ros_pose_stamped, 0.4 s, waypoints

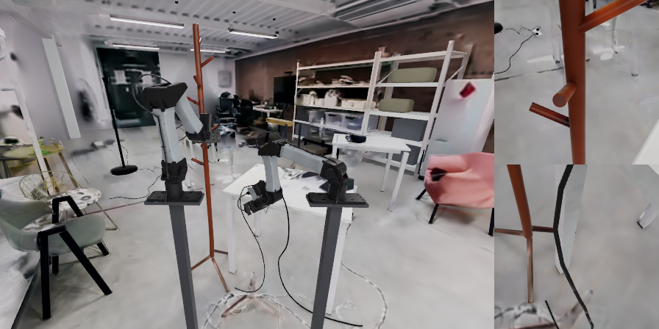R 357 9 750, 68 39 -63, 57 -81 11, 98. L 398 266 1154, 94 26 -23, 26 -97 -1, 98. Camera -741 4 1407, 94 3 -34, 3 -100 0
right_pose: {position: {x: 0.3574, y: 0.0092, z: 0.7503}, orientation: {x: -0.852, y: -0.295, z: -0.425, w: 0.082}}
right_gripper: {position: 0.0982}
left_pose: {position: {x: 0.3978, y: 0.2662, z: 1.1540}, orientation: {x: -0.779, y: -0.100, z: -0.613, w: 0.085}}
left_gripper: {position: 0.0982}

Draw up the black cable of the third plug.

right_pose: {position: {x: 0.3629, y: 0.0268, z: 0.7253}, orientation: {x: -0.841, y: -0.309, z: -0.437, w: 0.081}}
left_pose: {position: {x: 0.3978, y: 0.2659, z: 1.1540}, orientation: {x: -0.779, y: -0.100, z: -0.613, w: 0.085}}
